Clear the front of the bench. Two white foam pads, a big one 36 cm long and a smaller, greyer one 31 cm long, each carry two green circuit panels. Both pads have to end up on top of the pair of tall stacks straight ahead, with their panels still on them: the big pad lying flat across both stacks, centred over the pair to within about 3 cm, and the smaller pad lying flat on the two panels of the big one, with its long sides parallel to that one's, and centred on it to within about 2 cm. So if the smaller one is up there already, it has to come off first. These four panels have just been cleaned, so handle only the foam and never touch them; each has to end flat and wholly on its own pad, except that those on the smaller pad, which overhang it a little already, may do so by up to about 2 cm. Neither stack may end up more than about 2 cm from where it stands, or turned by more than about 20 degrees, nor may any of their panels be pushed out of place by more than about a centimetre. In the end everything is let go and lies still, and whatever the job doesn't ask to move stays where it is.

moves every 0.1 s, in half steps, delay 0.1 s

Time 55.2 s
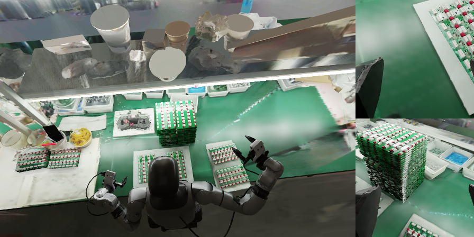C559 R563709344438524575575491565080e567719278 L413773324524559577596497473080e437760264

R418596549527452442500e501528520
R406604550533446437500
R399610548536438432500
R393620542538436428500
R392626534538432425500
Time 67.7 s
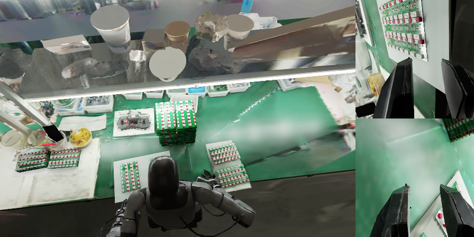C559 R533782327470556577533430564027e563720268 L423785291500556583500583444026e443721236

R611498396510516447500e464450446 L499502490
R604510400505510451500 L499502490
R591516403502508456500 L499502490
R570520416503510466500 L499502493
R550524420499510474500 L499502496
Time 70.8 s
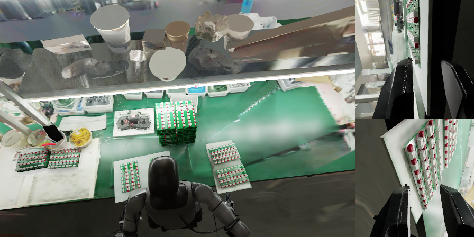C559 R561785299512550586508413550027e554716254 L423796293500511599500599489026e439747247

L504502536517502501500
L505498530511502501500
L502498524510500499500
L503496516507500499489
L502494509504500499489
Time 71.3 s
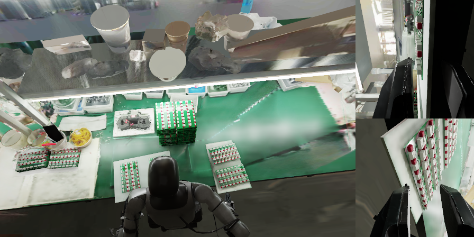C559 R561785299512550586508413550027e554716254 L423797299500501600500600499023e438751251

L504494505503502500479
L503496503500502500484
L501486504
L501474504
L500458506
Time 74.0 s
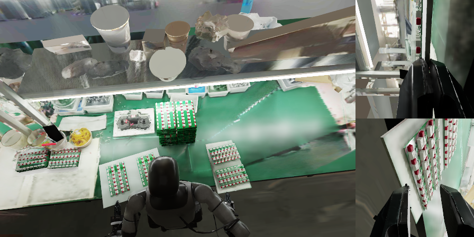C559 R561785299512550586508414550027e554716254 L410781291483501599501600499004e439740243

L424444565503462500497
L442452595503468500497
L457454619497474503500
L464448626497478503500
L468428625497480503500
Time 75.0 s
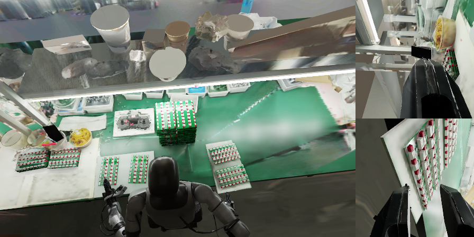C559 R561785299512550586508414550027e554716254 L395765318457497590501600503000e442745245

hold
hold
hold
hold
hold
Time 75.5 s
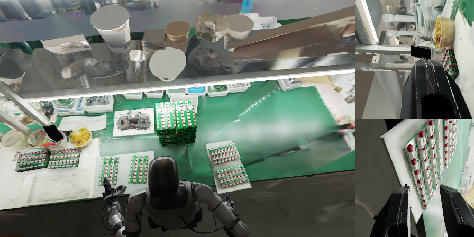C559 R561785299512550586508414550027e554716254 L395765318456498590501600502000e442745245

hold
hold
L499502508497504497500
L499504514493508492500
L502508533486518483514
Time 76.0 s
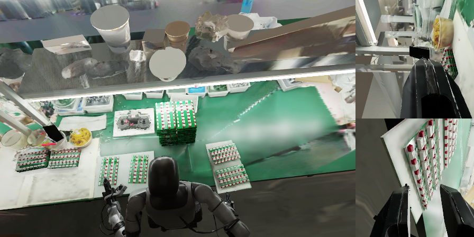C559 R561785299512550586508414550027e554716254 L395766319458501591502600500000e441744245

L504510544481524474510
L508514562472530464516
L511518575463534458509
L517524593453534451515
L521532601444532450510
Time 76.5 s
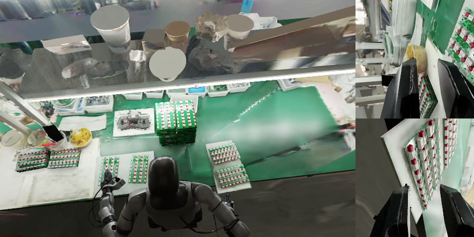C559 R561785299512550586508414550027e554716254 L397769332482529594519595474021e427740251

L526540601437522454515
L531550595431514459510
L531552576431506469515
L528554557432504479511
L523552536436502489515
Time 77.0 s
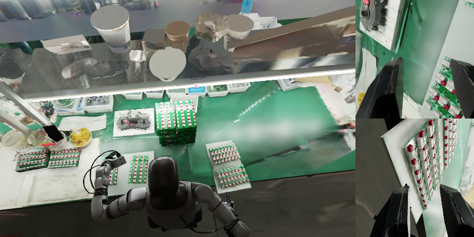C559 R561785299512550586508414550027e554716254 L405776355511569572533566432045e409738276

L519546526438504498510
L513544512436510508515
L505538506435514516511
L495534491427522526515
L488526484423528530511
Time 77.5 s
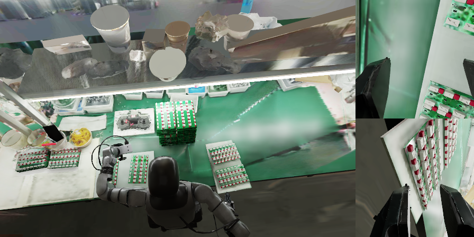C559 R561785299512550586508414550027e554716254 L412784361516594532524527407069e410737299

L483516475427528529506
L480512464433524526500
L477512470453514519500
L480510483472508513500
L482506494488502508500
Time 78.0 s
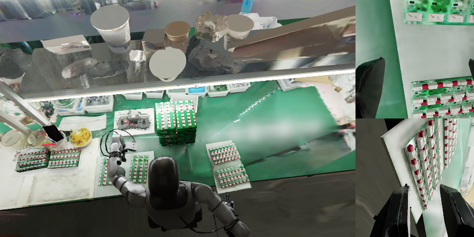C559 R561785299512550586508414550027e554716254 L412789356503599483504483402078e419736318

L488500505497502505500
L491492511
L492488515507500505500
L493484516507500505500
L495484515505500503500e497482505
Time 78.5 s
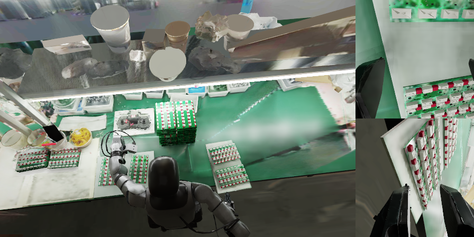C559 R561785299512550586508414550027e554716254 L411792354501597478503478403078e421736320

L493486514e498482507
L497486515
L498490510
L498492507
L500494506
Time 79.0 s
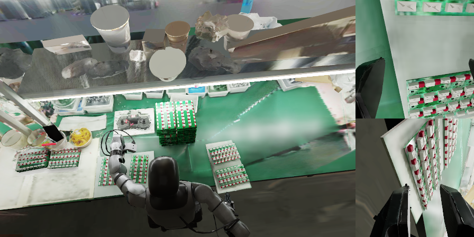C559 R561785299512550586508414550027e554716254 L410791356499598479504479402078e421734320

L498496504
hold
hold
hold
hold
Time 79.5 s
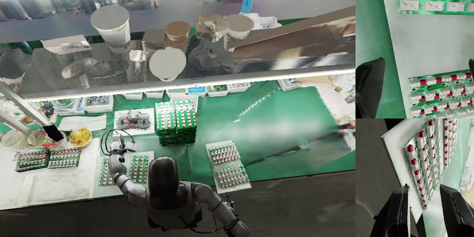C559 R561785299512550586508414550027e554716254 L410790356499598479504479402078e421734321

L493506498
L486514496
L479526494500498500500
L474532491
L475532487
L480530483495498504500
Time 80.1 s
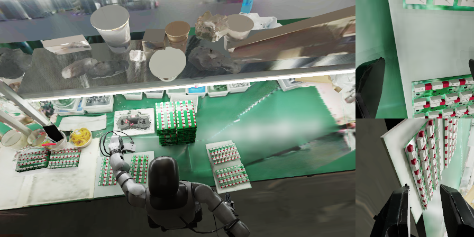C559 R561785299512550586508414550027e554716254 L408794356502598482505482402078e424734324

L487520482
L492514481
L493514477493502501500
L495512475495500504500
L495512470495500504500e453518451
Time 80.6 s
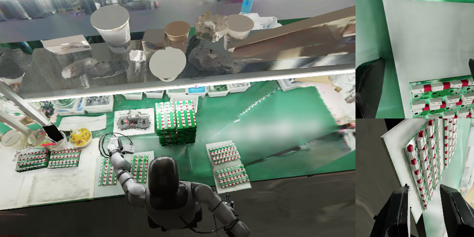C559 R561785299512550586508414550027e554716254 L407796356502598483504483402077e425734324

L496512464494498505500e445518442
L512514468493502501500
L520510477495502497500
L515514474495502497500
L512514471493502498500
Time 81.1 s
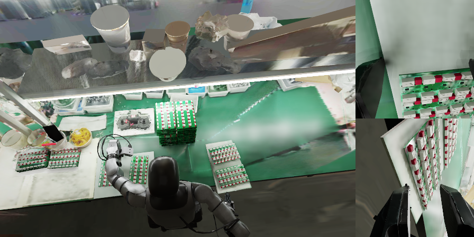C559 R561785299512550586508414550027e554716254 L404796352498599483506484402078e417735316

L509512471492500497500
L507512468492500497500
L505512466492500497500
L505512466493500498500
L505512466493500498500
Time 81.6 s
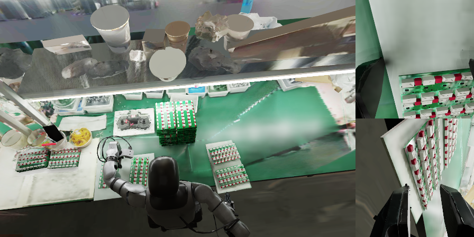C559 R561785299512550586508414550027e554716254 L405796349499599484505484401078e414735312

L505512466493500498500e487492485
L504512468492500499500e488490486
L505512466492500499500
L504512468493498498500
L504512468493500498500
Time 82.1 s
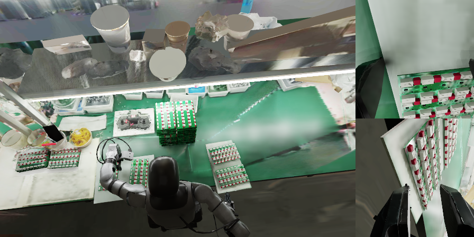C559 R561785299512550586508414550027e554716254 L405796346499599484505484401078e412733309

L502512472493500498500
L503500482492498499500
L502488490492498499500
L502464493492498499500
L502442499
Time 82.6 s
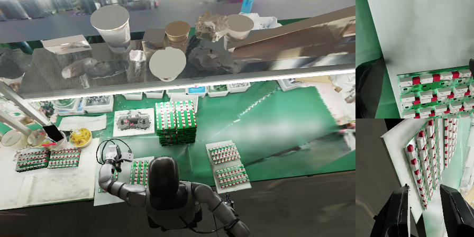C559 R561785299512550586508414550027e554716254 L406794343499598481505481402078e411732308

L500456500
L504478502e496482498
L503496500e498490501
hold
L499504496
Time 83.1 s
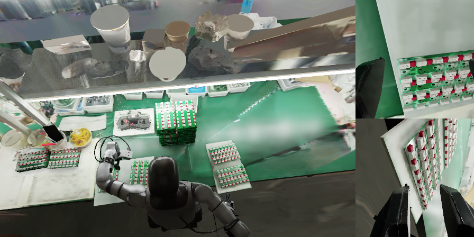C559 R561785299512550586508414550027e554716254 L406787343499598480505480402078e409728307

hold
hold
L503500503503496500460
L507502505503494500460
L519504510504490502462
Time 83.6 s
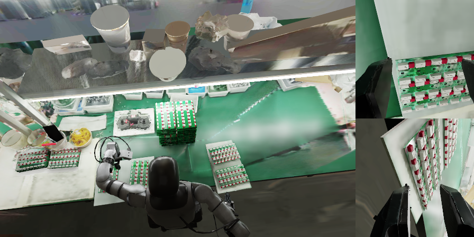C559 R561785299512550586508414550027e554716254 L406788343499598480506480402054e410728307

L527504516507486502481
L541504523513480502493
L548502528517474504500
L562500529527468501500
L569498528534462497500
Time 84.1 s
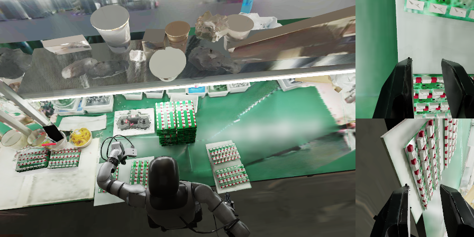C559 R561785299512550586508414550027e554716254 L413789347500599489520489403026e410729307

L569494519545460488500e491506474
L570490517552458481500e487514461
L559488502552470474500
L549484495552478474500
L533478493550492478500
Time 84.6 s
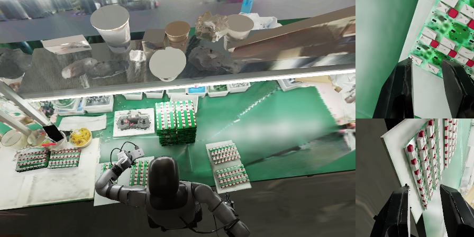C559 R561785299512550586508414550027e554716254 L426791347509597521547514413026e408732299

L529472491550498481500
L522472486544506486500
L520472480541512489500
L513472473539516496500
L511472464537520500500
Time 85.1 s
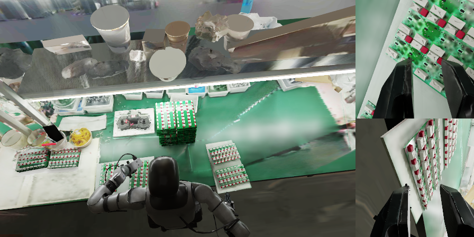C559 R561785299512550586508414550026e554716254 L428790338518587545551531420026e405728281

L510468457535524507500
L506466452535528513500e519466421
L502464438531532521500e531466407
L497464423530536529500
L496466400524540537500
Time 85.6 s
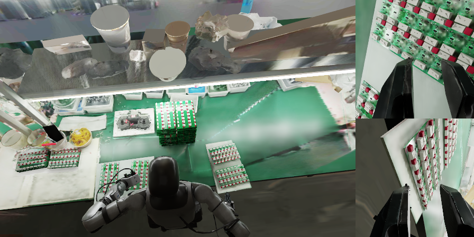C559 R561785299512550586508414550026e554716254 L427787323518580558537549421026e409718263

L497468389523542539500
L498476388523540539500
L498484388522538534500
L500500402524530524500
L504512410523522514500e542512463
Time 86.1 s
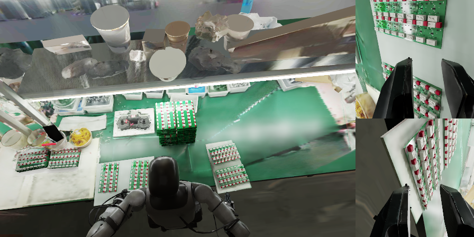C559 R561785299512550586508414550026e554716254 L423780301512571569499570428026e421706249

L505520429521512506500e531528468
L509524440516508500500
L512520453507506496500
L510516460503502497500
L512510468
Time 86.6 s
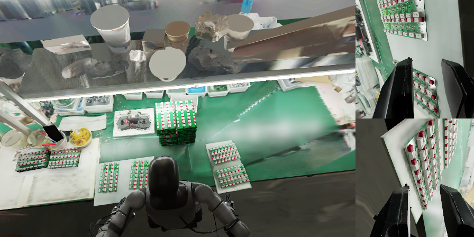C559 R561785299512550586508414550026e554716254 L422783292514558580487581443026e426712244

L513508475496498495500
L511506480493498495500
L511506480493498495500
L510506481493498495500
L510504481493498495500
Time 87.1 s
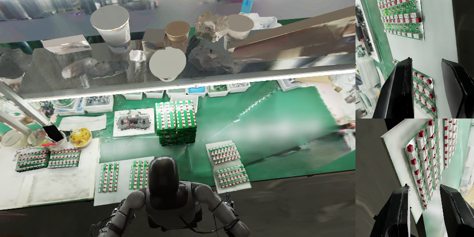C559 R561785299512550586508414550026e554716254 L422783291514557581487582444026e427713243

L508504482495498497500
L506502489
L503502495
hold
hold
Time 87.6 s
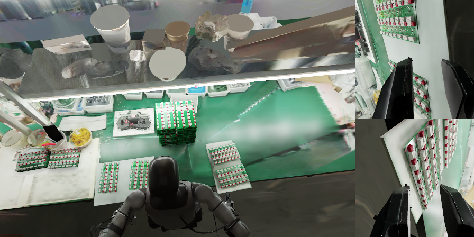C559 R561785299512550586508414550026e554716254 L423784289515559580489581442026e427713243

hold
L499504498504500499500
L500510497510500497500
L499522496525500495500
L498532491533502493500
L498540489538502491500
L501544489538502491500
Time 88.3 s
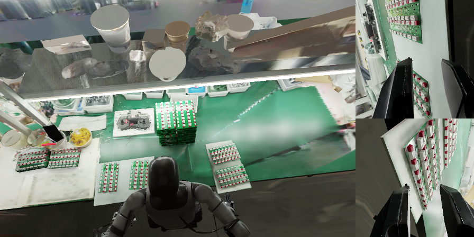C559 R561785299512550586508414550026e554716254 L423788290516543589491590458026e427723243

L505542496535500491500
L507540502532502491500
L506528513523502493500
L507520523516502497500
L508508530510502497500
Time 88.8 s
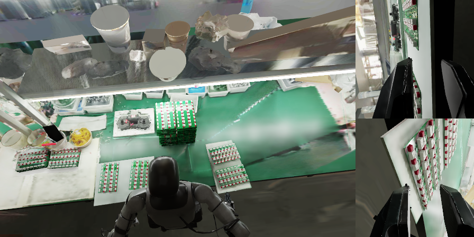C559 R561785299512550586508414550026e554716254 L424795293518517597497599484026e428742249

L510504539510502497500
L506502532509500498500
L505502525506500498500
L502500514503500500489
L501498510501500502489
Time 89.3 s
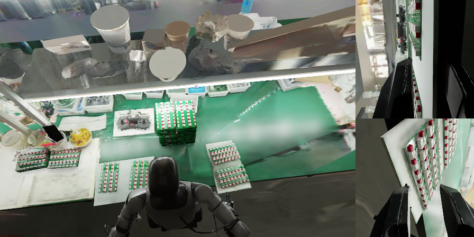C559 R561785299512550586508414550026e554716254 L425796298519510598499599490023e429746252

L499494508503500500479
L500490506504500499484
L497480505507500499500
L495472504506500500500
L495458504508500501500
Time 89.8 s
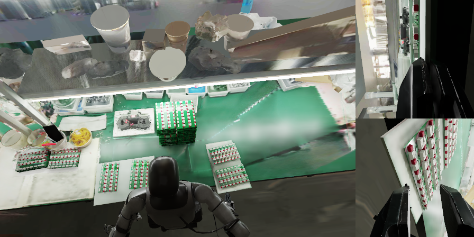C559 R561785299512550586508414550026e554716254 L426794299520508598500600492004e429745251

L494448508513500500497
L492458512513498500497
L490472513511498501497e506498495
L491486511508498501497
L494492508
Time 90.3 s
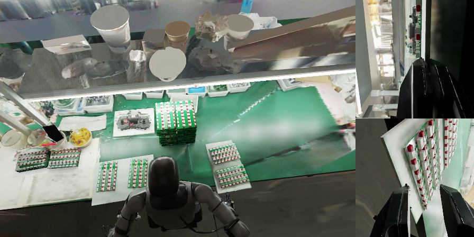C559 R561785299512550586508414550026e554716254 L426788298519504598501600496004e429741248

L495494507
L495492507
L497494505
L498494504
L498496504
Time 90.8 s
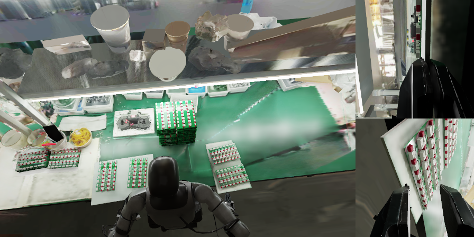C559 R561785299512550586508414550026e554716254 L425787299519503598500600497004e430741248

hold
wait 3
L498494507
L498486513500498500497
L491472526497494500497
L483458538497490500497
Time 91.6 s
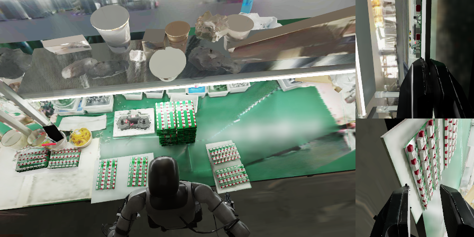C559 R561785299512550586508414550026e554716254 L425786301520502598500600498004e429740247

L475436563500488500497
L474424580503486500497
L468410601504482499497
L466402617504480499497
L464398626504478499497
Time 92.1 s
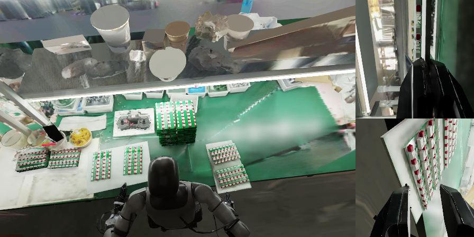C559 R561785299512550586508414550026e554716254 L421772316511504599499600496004e428734245

L464400626503478497497
L465398625503478497497
L465396622502480499497
L471390617502480499497
L473388610500480497497e449540591
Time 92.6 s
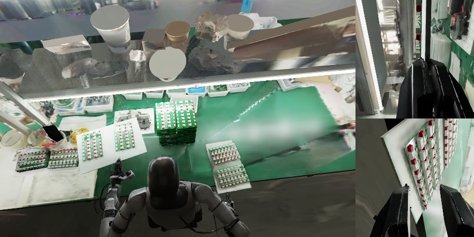C559 R561785299512550586508414550026e554716254 L414751344497503600499600497004e421738253

L488388600500484497497e449530607
L501390594499486498497
L535414578497494500497
L559438565496500498497
L577472547496508498497
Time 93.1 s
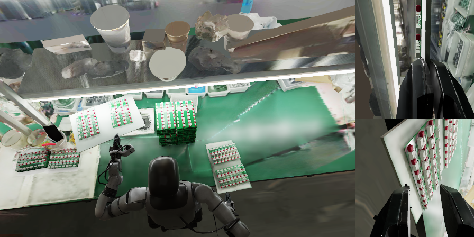C559 R561785299512550586508414550026e554716254 L417728367491502600500600498004e410741278

L585484538498510501497
L590498525498512501497
L594496520501512504497e524520580
L599496510503514503497e534528576
L605488505504516505497
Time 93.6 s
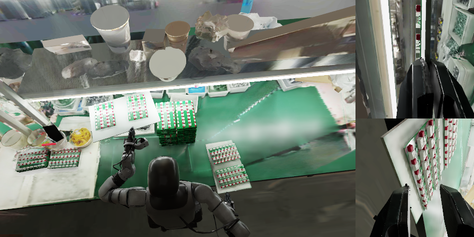C559 R561785299512550586508414550026e554716254 L437727374501506600502600494004e411742298

L615480493507520505497
L627480485505524503497
L642484484507526502497
L647484487508524503497e601530569
L648484494510518505497e619526561
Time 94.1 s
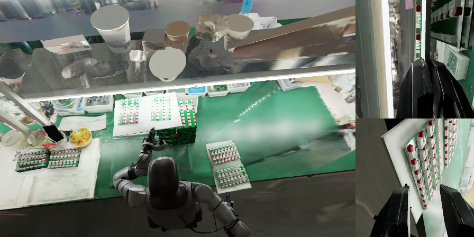C559 R561785299512550586508414550026e554716254 L466727373520507598502600493004e425748314

L646482501509512508497
L633484507511506506497
L620492510508500506497
L576506511508496506497
L542510512511496504497
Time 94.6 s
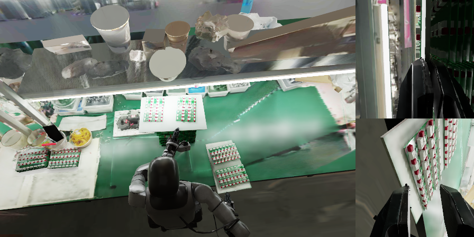C559 R561785299512550586508414550026e554716254 L497728373529507595499600493004e450752322

L515514508510498502497
L510518505
L510516502
L507516502
L507512502
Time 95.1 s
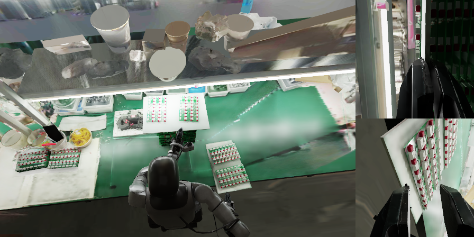C559 R561785299512550586508414550026e554716254 L499732375526501596499600500004e453754320

L506512500e496490511
L506510500e498488513
L507508499
L506508500
L507506499495502504497
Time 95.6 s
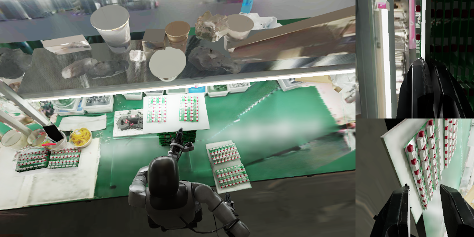C559 R561785299512550586508414550026e554716254 L499733375527499596500600501003e452753321

L507506499495502504497
L506506500495502504497
L506506500
L506506500
R499508496507504499500 L504502499497500503497
R496514493513508497500 L503496497500500503497
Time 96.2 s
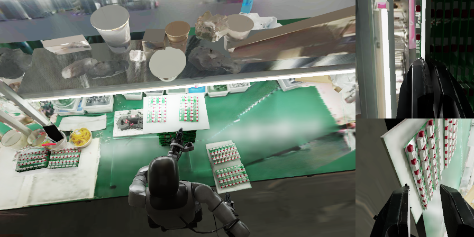C559 R561785300513550586508413549026e553717254 L499733375527499596500600501003e452753321

R490532488526518493500 L503496497500500503515
R486544481533524490500 L505500496500502503515
R478550487536528487500 L501498492500510503511
R472548492534528487500 L497490487503518500500
R472534508526524488500 L491488474503536497500
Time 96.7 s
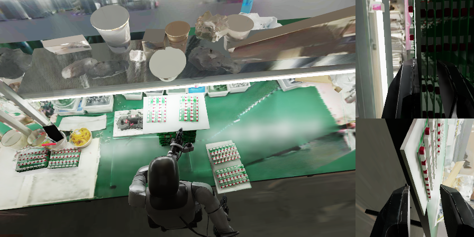C559 R558793299531527591511404524026e543733252 L499734375529502596497600499018e449753320

R476524518521520487500 L484488463500548497500
R484508527514514488500 L482484455500556494500
R486502533511510491500 L487484451498560494500
R494496526508506493500 L471486451499548493500
R492496525507504496500 L452480454502534493500
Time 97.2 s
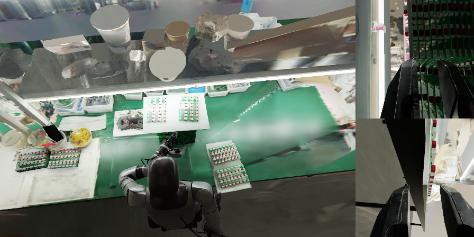C559 R554798303546512588506401510026e534746255 L492737369557505582495600497019e427749314

R495494515504502499488 L427470458508512491500
R496494511504500499488 L408472463509498492500
R497492508504498499478 L403472467509490492500
R497490505504498499484e486498493 L407470472510488494500
R497478505507498496495e485492489 L415468475512488492500e469434415
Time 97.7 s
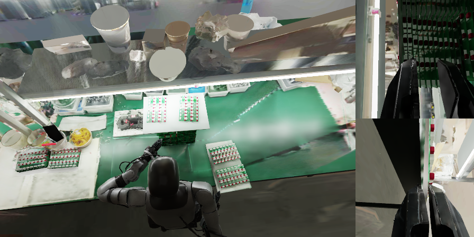C559 R553796305548509588505400507005e533746256 L471739361558507581496600494019e409738294

R497470505509498498500 L416468480513488494500e483432422
R497456505512498495500 L411464482515488495500
R495446507513498494497 L403464486516486500500
R497458508512498495497 L399460487518486500500
R498472513510498497497 L393458486520484501500
